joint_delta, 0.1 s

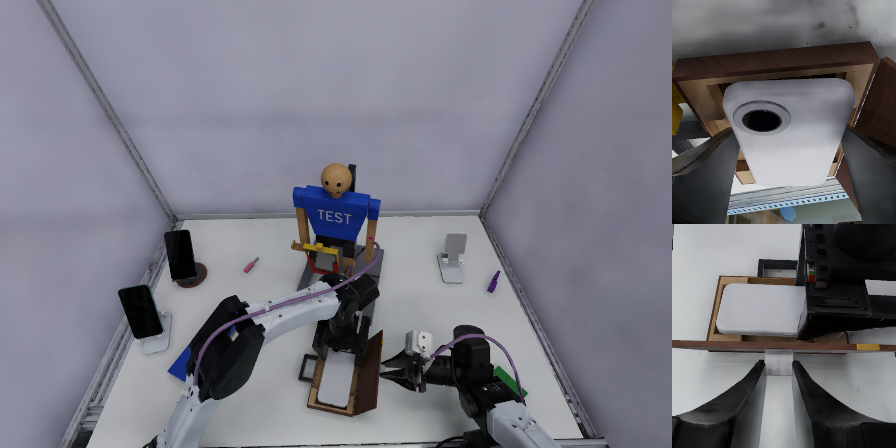R joints 9 48 10 6 -65 -31, 170 -132 104, 22 95 -21, 98 -22 3, 20. L joints -52 128 100 -61 3 -39, 229 -33 31, -1 -5 -100, -23 -97 5, 73. Camera -79 -18 836, 69 -1 -72, -2 -100 0

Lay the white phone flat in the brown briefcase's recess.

R500500500500500500493 L497511489508476482459
